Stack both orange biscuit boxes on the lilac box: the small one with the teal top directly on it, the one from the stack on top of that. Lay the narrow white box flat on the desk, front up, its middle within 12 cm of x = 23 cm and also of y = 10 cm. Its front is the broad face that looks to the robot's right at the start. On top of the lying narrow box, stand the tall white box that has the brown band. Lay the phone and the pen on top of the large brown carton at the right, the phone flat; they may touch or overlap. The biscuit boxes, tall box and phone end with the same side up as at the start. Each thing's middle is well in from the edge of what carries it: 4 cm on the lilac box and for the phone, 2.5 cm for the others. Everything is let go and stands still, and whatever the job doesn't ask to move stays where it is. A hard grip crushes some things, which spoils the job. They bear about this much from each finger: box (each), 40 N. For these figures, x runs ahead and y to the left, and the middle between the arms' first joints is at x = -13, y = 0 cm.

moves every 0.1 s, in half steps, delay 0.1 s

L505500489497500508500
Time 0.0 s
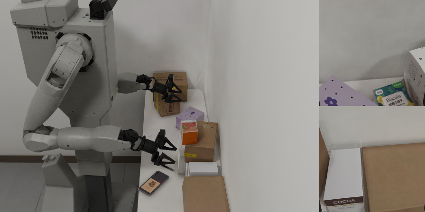C535 R518790573593536490489500401089e360780596 L531792700593537492492501400089e372780709

L510500477493500515500
L520492462490498523500
L527490447487498529500
L530488441485500532500e579528462
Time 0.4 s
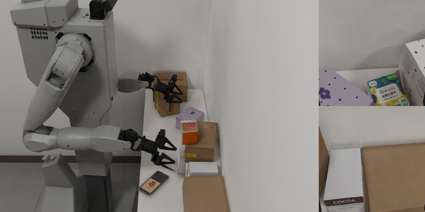C535 R518790573593536490489500401089e360780596 L532793696586550492493496400089e378783706

L535486444485500530500e587526465
L535492446487502529500
L535496448487502531500
L534512440486506540500e659496719
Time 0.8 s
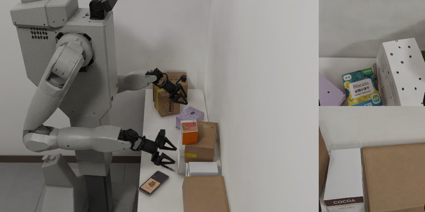C535 R518790573593536490489500401089e360780596 L538790686577562486495484401089e393787703

L538528440487508552500e690486710
L548542439489508551500e692484669
L550550441491510549500e681480634
L548556455495508545500e660478608
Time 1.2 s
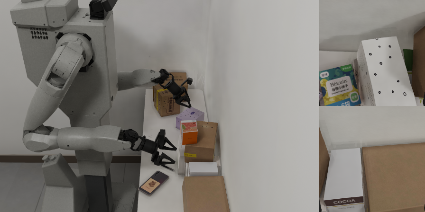C535 R518790573593536490489500401089e360780596 L542792678568570479495476403089e407788721

L545554469498506536500e635476585
L537538486500504524500e602476570
L532524499501500510500e568476555
L523516508
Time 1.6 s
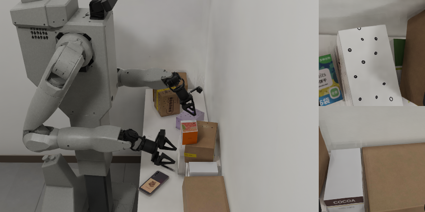C535 R518790573593536490489500401089e360780596 L548800671553581474497472404089e426785734

L510520503
L503522494e526480540
L505518489e533476551
L512512503
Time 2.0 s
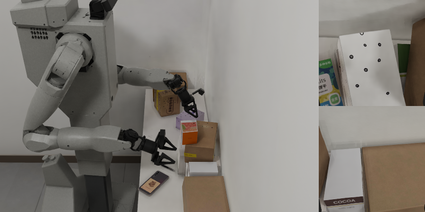C535 R518790573593536490489500401089e360780596 L549804669552581474497471404089e431782739

L524506518
L508506503e518488520
L497508492e512490519
L498506500
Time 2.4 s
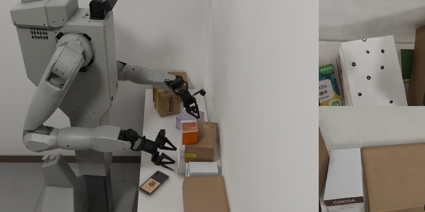C535 R518790573593536490489500401089e360780596 L551805670553581475497472404089e435779745

L507498509
hold
L498504498
L498504498
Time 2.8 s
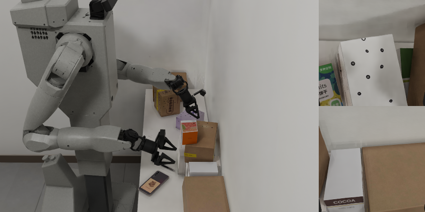C535 R518790573593536490489500401089e360780596 L552804671553581475497472404089e436778746

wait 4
L505522489502504500500
L510542477504506498500
L515552474504506500500
L524542477e532490503
L525532485e533488509
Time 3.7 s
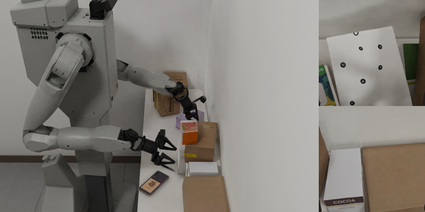C535 R518790573593536490489500401089e360780596 L553814667552582475494475403089e438779745

L524524498
L519520508
L506526503
L498524500
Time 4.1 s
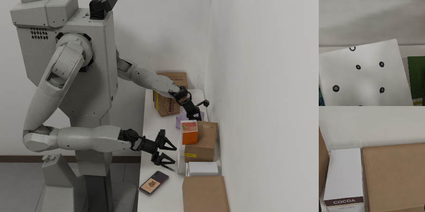C535 R518790573593536490489500401089e360780596 L557818666553581475494475403089e442777745

L498522502502498500500
L498512516508488497500
L495506527514478499500e484512484
L487506525516476500500
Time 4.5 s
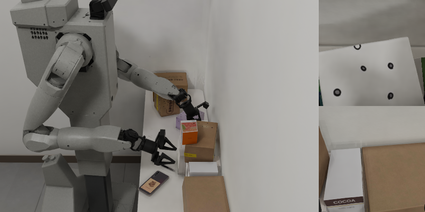C535 R518790573593536490489500401089e360780596 L557822668555581482499479402089e441778744

L488506519514478501500
L493502509506488499494
L496502502500496500494e488508485
L498500500500500500488e491506491
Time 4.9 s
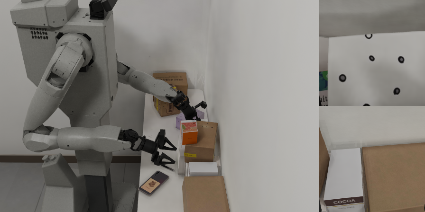C535 R518790573593536490489500401089e360780596 L555822671557582494511486402085e439780740

L498500502502500502488
L498500498500500502488
L500500500500500500488
L498502500500500500488
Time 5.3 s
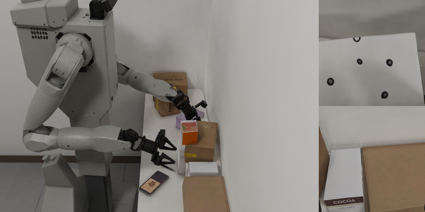C535 R518790573593536490489500401089e360780596 L556822672557582495511486402068e438781740

L500500500500500500488
L500500498500500500488
L500500500500500500494
L500500500500500500494
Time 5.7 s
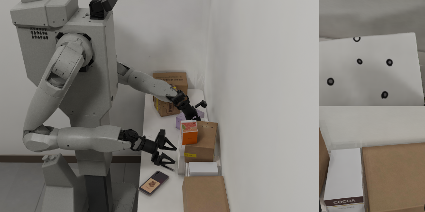C535 R518790573593536490489500401089e360780596 L556822672557582495511486402066e438781740

L494490501500500500494
L490482503500500500504
L484478506
L489474509e477508492
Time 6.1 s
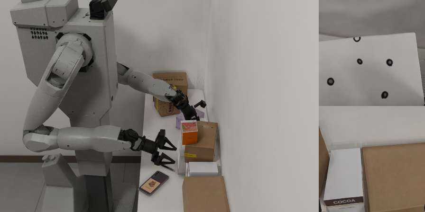C535 R518790573593536490489500401089e360780596 L554821672556583495511486402066e437781740

L495482509e481508490
L498492502
L493502495
hold
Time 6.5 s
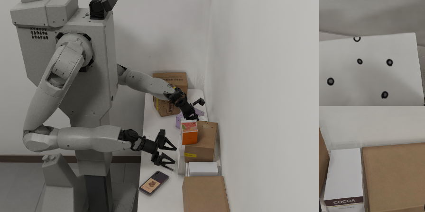C535 R518790573593536490489500401089e360780596 L552819673556583495511487401066e434782739

L504494502
L504494500
L502496500
hold
hold
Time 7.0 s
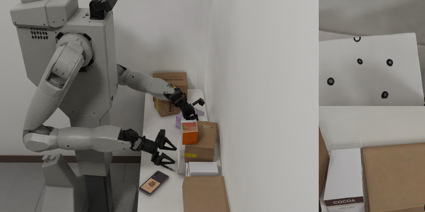C535 R518790573593536490489500401089e360780596 L552819673556583495511486402066e434782739

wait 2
L486468505496506500500
L473434511492512503500
L450412521486518501500
L428416525482518502500e454468583
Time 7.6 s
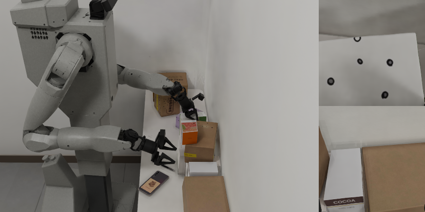C535 R518790573593536490489500401089e360780596 L551808675556582489506483402066e431781741

L409452513479522506500e460446623
L417466535480518504500e459432633
L425464550482514502500e453422631
L439478534486512501500e469432606
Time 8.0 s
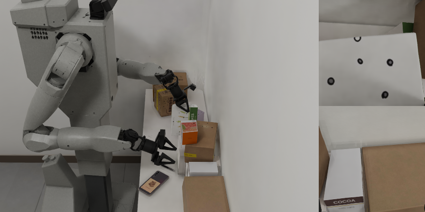C535 R518790573593536490489500401089e360780596 L538798678553580472496470405066e423775756

L430496527480512504500e456428599
L427506530476510502500
L429514533480508504500
L424530528474506505500e426430566
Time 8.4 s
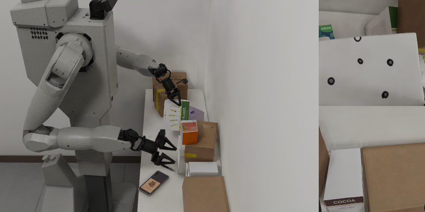C535 R518790573593536490489500401089e360780596 L527795683550575457489456411066e415763773

L428536519468506505500e429436553
L444534520476504504500e443452536
L462528518488502503500e462472520
L461538512480500502500
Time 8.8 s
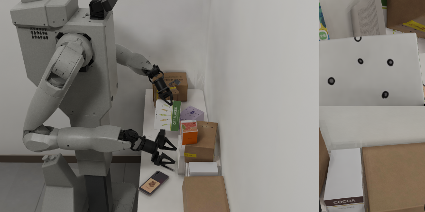C535 R518790573593536490489500401089e360780596 L517799686547567443486442420066e404753781

L458542506464500502500
L455568511460496504500
L454588507463494508500
L467582495460492506500
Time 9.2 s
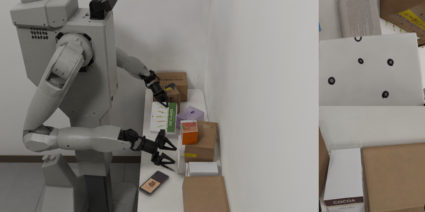C535 R518790573593536490489500401089e360780596 L511807687548552429486425435066e396751781

L481576492460492504500
L494548499476494502500
L502548496478492502500e488536459
L503550490470492499500e491544449
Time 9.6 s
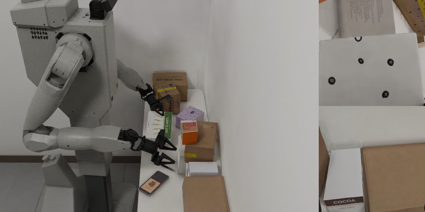C535 R518790573593536490489500401089e360780596 L506820685549537421491412453066e390757774

L501554490474492503500
L493556489481496506500
L499538492482498502500
L508540499486496501500
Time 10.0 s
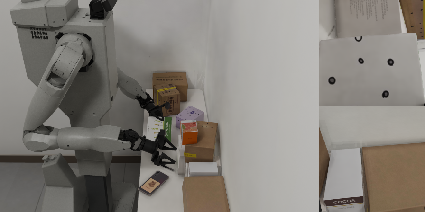C535 R518790573593536490489500401089e360780596 L506830683551525418493406467066e390764766

L506532497488496501500
L504524496490498499500
L500516496492498501500
L500512500
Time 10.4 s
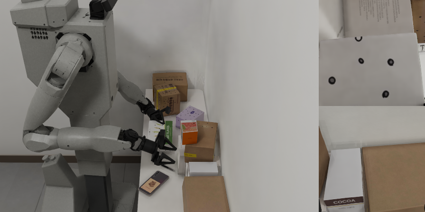C535 R518790573593536490489500401089e360780596 L507837683553520417494404473066e392768762

L500510498
L500514498
L500514498
L500512498
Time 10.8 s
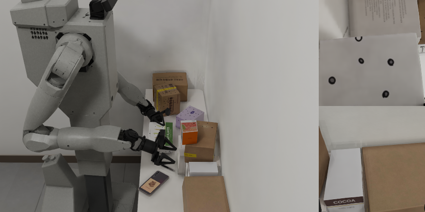C535 R518790573593536490489500401089e360780596 L507839684553520418495404474066e392769761

L500510498
L500504500496500498525
L500500500498500498525
L498502500498500500517
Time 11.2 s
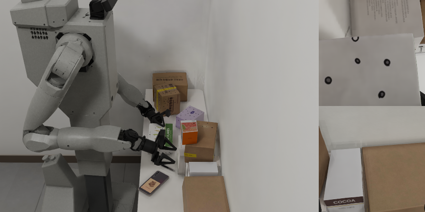C535 R518790573593536490489500401089e360780596 L507840684553518417494403475080e393770760

Le493504493
L498502500
L498500498
L496500498
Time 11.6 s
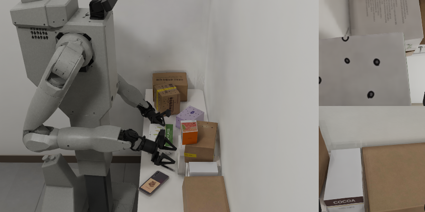C535 R518790573593536490489500401089e360780596 L508840683554518417494403475089e393770759

L498500500
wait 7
L497506512508500499500
L494512523516500496500
L492512535520500496500
L495508545520498496500
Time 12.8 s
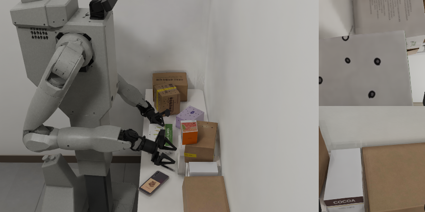C535 R518790573593536490489500401089e360780596 L506842685553521418493405470089e392769760

L497504549512498499500
L495502547
L493500545
L493502547
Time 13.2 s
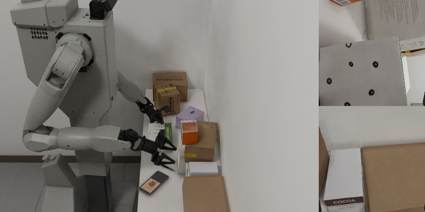C535 R518790573593536490489500401089e360780596 L506842693554526420492407464089e391766765

L493502551506500499500
L496502555510498499500
L504490536522492496500e475480513
L512482515532488495500e466484503
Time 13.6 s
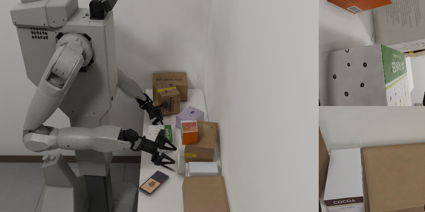C535 R518790573593536490489500401089e360780596 L505842703556530423492409459089e389762768

L514472482533488493500
L512472465534488495500
L518472462534486497500
L524470459534486495500
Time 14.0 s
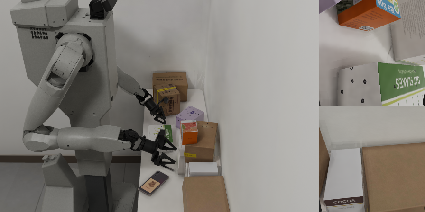C535 R518790573593536490489500401089e360780596 L509838702564546438494423437089e384761768

L528470461534486497500
L528470457534486497500
L534468456534486497500
L538468456534486497500
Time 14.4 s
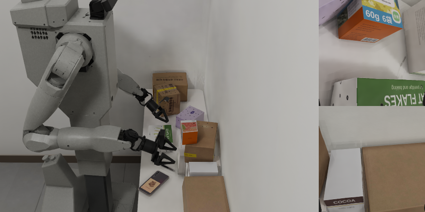C535 R518790573593536490489500401089e360780596 L513834696570559459501442419089e383764763

L538470456532486499500
L540470456532488499500e525552433
L542472456534486501500e533554426
L542474456534484501500
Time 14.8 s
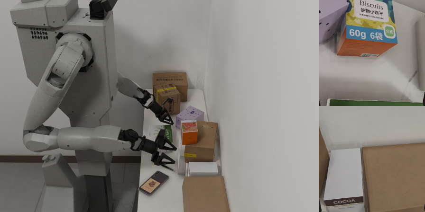C535 R518790573593536490489500401089e360780596 L519830689572567482510465407089e388772753

L545476451532486501500
L550478461532486503500
L555496472528488503500e534550384
L554506480522490502500e524542381
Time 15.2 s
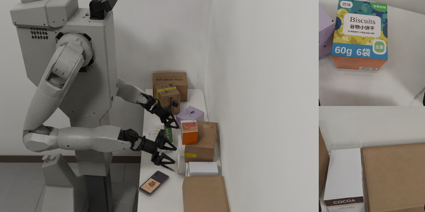C535 R518790573593536490489500401089e360780596 L526827682571570505519488403089e395781737

L543518490521490504500e517532388
L525520485515492507500e509522411
L519514486504496502500
L518510498
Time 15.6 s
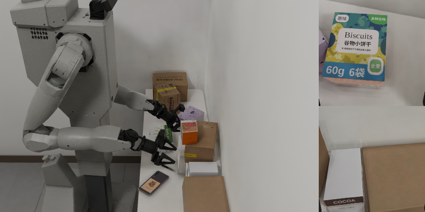C535 R518790573593536490489500401089e360780596 L532830679569571517523500403089e398787720

L519512512e496504458
L517510510e488506445
L510510501
L500518484
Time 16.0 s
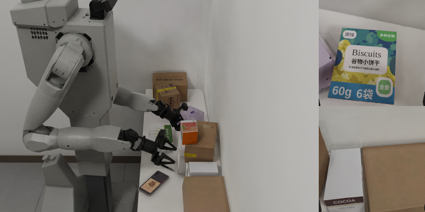C535 R518790573593536490489500401089e360780596 L537830682570569519525501403089e398788713

L506516497e497502466
L509508509e494502460
L502502502
L494504484
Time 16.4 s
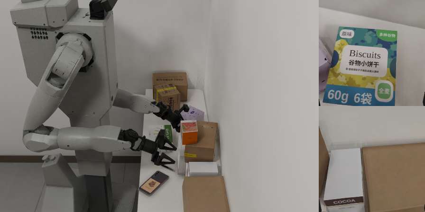C535 R518790573593536490489500401089e360780596 L538833683570569519525501403089e398788708

L496504496
hold
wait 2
L502498500500512504500
L506496501499524508500
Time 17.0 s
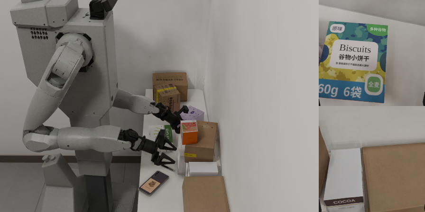C535 R518790573593536490489500401089e360780596 L537833680569570516523500403089e398788708

L509492507499534508500
L514488515501538508500
L513488513503538508500
L513488511503538508500
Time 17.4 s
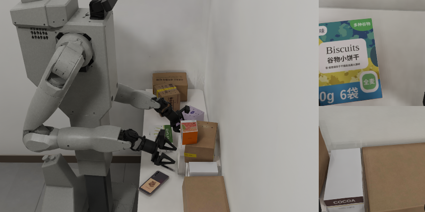C535 R518790573593536490489500401089e360780596 L538833680566575500500499400089e401787721

L511488509503540508500
L511488511503540508500e569466622
L516488516507538507500e579456625
L515488513507542509500e589448624
